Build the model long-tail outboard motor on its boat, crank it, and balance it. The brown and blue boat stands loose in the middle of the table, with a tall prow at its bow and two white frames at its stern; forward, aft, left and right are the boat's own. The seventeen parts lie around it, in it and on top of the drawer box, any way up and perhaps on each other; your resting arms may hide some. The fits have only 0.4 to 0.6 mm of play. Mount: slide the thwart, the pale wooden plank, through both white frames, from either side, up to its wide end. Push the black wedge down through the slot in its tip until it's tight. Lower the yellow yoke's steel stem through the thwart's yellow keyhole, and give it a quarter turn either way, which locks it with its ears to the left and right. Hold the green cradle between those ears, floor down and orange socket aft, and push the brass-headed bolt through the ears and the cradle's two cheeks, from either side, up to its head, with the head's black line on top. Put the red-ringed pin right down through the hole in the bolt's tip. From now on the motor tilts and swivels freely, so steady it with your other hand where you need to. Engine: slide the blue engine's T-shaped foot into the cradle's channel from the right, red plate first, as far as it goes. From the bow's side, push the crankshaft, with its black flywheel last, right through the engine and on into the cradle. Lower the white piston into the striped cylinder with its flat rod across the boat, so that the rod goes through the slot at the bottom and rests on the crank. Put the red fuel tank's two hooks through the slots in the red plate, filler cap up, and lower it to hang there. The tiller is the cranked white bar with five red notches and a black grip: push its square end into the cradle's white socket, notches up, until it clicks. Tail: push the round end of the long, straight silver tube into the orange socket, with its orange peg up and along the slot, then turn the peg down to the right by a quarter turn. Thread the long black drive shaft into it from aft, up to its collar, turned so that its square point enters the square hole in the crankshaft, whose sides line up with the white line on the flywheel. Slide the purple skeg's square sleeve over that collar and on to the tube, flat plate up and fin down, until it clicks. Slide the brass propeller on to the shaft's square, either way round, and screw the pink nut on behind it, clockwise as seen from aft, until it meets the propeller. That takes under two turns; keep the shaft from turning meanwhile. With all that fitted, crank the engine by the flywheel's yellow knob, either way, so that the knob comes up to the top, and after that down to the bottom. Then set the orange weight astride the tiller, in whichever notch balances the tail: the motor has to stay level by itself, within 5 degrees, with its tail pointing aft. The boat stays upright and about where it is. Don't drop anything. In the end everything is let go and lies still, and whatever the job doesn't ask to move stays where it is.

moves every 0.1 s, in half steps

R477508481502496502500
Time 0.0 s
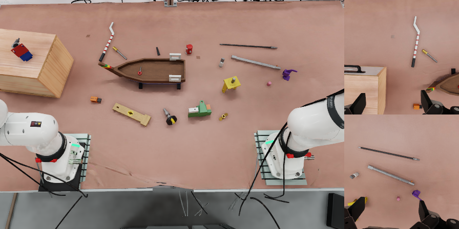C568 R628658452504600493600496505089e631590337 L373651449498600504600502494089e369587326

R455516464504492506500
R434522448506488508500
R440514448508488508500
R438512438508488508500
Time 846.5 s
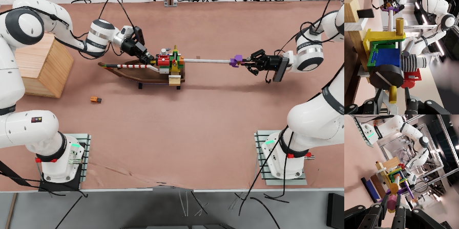C568 R584713407400493499505416554018e643607365 L475713407579496439496400502040e366635381

R498502498422500503490
R498504498422500501490
R498502496446502500490
R500502496468502501490
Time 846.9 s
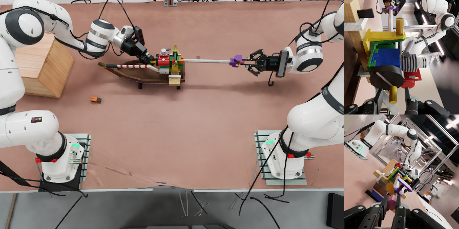C568 R584714408400492501505440580018e643608366 L475713407579496439496400502040e366635381

R500500494486502500490
R500500494494502500490
R498500494
R498500494
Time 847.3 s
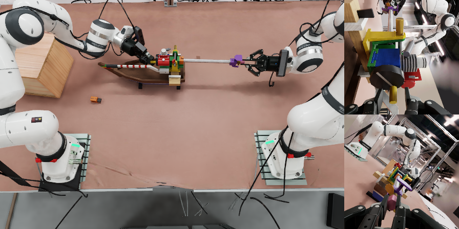C568 R584714408400492501505443582018e642608366 L475713407579496439496400502040e366635381

R498500494
R498498496
R498498496
hold
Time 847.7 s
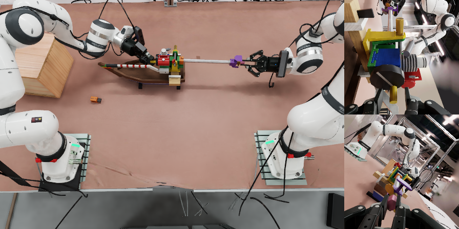C568 R584714407400492502506444583018e642608366 L475713407579496439496400502040e366635381

hold
hold
hold
hold
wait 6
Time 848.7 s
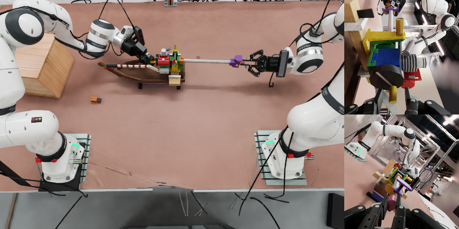C568 R584713407400492502506444582018e642607365 L475713407579496439496400502040e366635381

hold
hold
hold
L500500500500500500460
L500500500500500500460
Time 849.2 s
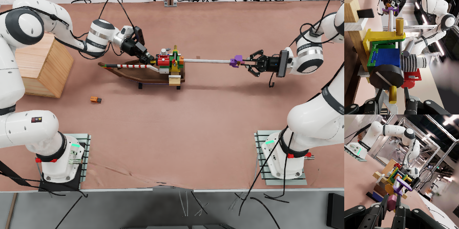C568 R584713407400492502506444582018e642607365 L475713407579496439496400502030e366635381

L500500500500500500462
L500500500500500500478
L500500500500500500488
L500500500500500500488
L500500500500500500488
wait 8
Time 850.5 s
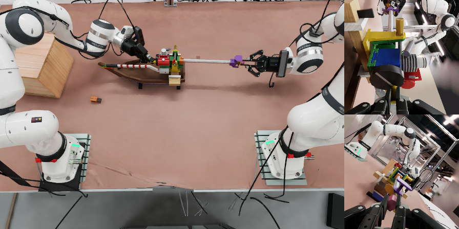C568 R584714407400492502506444582018e642607365 L475713407579496439496400502012e366635381

R500500500500500500528
R500500500500500500528
R500500500500500500528
R500500500500500500520
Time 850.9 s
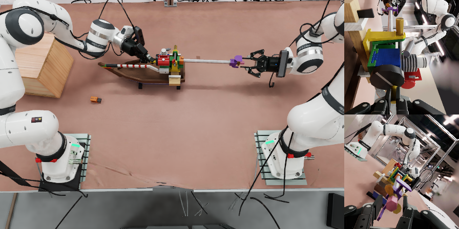C568 R584714407400492502506444582042e642607365 L475713407579496439496400502012e366635381

R500500500500500500508
hold
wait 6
R500502500534502497500
R500504500568502492500
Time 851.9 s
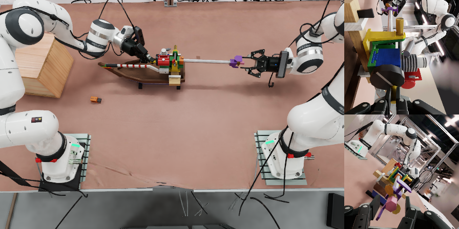C568 R584714407400493502506436577046e642607365 L475713407579496439496400502012e366635381

R502504498592504489500
R500502498604504488500
R500500496608504488500
R500498496610504488500
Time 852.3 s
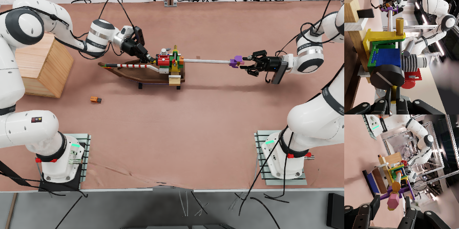C568 R584715407400496502504408540046e642606364 L475713407579496439496400502012e366635381

R500498498610506490500
R500496500610506492500
R500496502610504494500
R502494504610504496500
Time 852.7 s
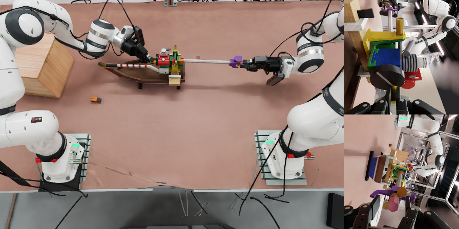C568 R584716406400500502500403474046e642604362 L475713407579496439496400502012e366635381

R502494506610504496500
R504494506610504496500
R504494506610504498500
R506494506612504498500
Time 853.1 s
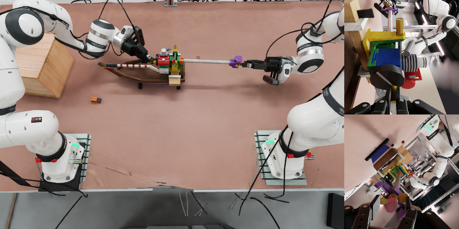C568 R583715406400500502498435424046e642604362 L475713407579496439496400502012e366635381

R506494506612504498500
R506496506612504498500
R504496506610502496500
R504498506610502496500
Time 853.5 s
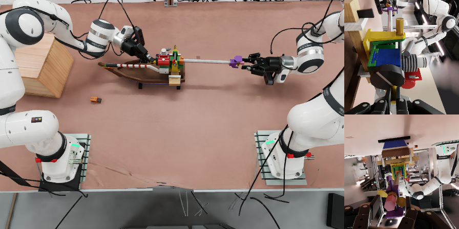C568 R584715406400500503497482402046e643604362 L475713407579496439496400502012e366635381

R504498506610502496500
R504496506612502498500
R506496506612502498500
R506496506612502496500
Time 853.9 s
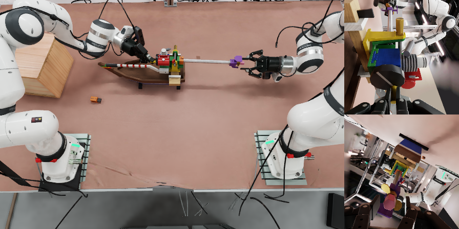C568 R583715406400500503497547412046e643604362 L475713407579496439496400502012e366635381

R506498506610500496500
R506496506610500496500
R506496506612500496500
R506496506612500496500
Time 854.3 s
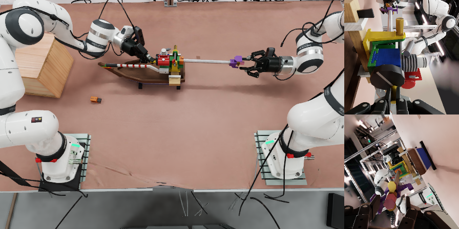C568 R583715406400500504498584446046e644605362 L475713407579496439496400502012e366635381

R508496506612500496500
R508494506612500496500
R508494504578498497500
R508494504544498498500
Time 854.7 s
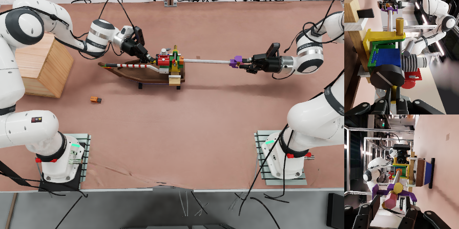C568 R583716407400500505500600502046e644604362 L475713407579496439496400502012e366635381

R506494504518498499500
R506494502508498498500
R506496502
R508496502
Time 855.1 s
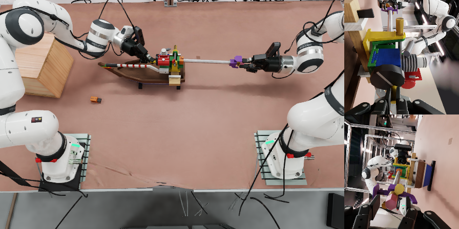C568 R583715407400500505501600507046e644604361 L475713407579496439496400502012e366635381

R508496500
R506498498
R504500498
hold
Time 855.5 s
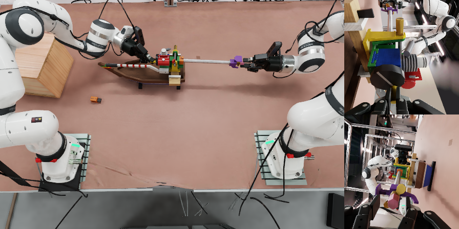C568 R584715407400500505501600508046e645604361 L475713407579496439496400502012e366635381

hold
hold
hold
hold
hold
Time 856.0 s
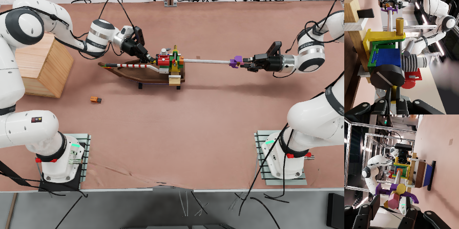C568 R584715407400501504501600508046e645604361 L475713407579496439496400502012e366635381

R498502500498500502484
R498502500498500502484
R498504500498500502485
R496504500
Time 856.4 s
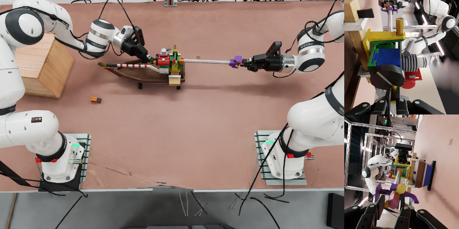C568 R584715407400501504501600508030e645604361 L475713407579496439496400502012e366635381

R496504500498500502470
R496504500498500502470
R498504502498500502471
R498502502500500500482
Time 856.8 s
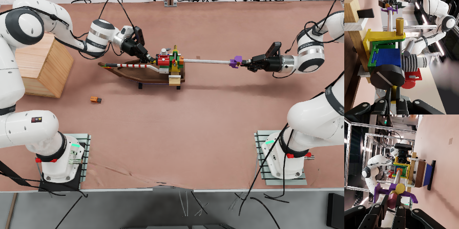C568 R584715407400500504501600507018e645604361 L475713407579496439496400502012e366635381

R498500502500500500482
R498500502500500500482
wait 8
L500500500500500500528
L500500500500500500528
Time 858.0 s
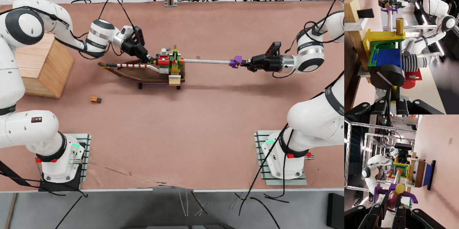C568 R584715407400500504501600507018e645604361 L475713407579496439496400502017e366635381

L500500500500500500528
L500500500500500500517
L500500500500500500505
hold
